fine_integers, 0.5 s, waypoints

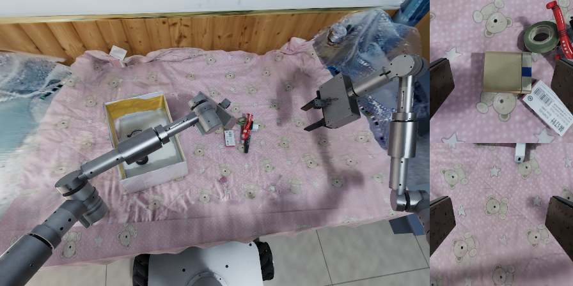R 537 -373 188, 4 41 -91, 100 -10 0, 74. L 620 -98 87, 37 -38 -85, -72 -70 0, 78. Camera 153 27 872, 40 -9 -91, -7 -100 6
53665,-37307,18810,-20939,-18974,-4491,7404,62041,-9751,8680,26096,-11069,7401,7798

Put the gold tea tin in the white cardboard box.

53674,-37325,18804,-20880,-18983,-4424,7416,62181,-10563,6480,26381,-11079,6965,7784
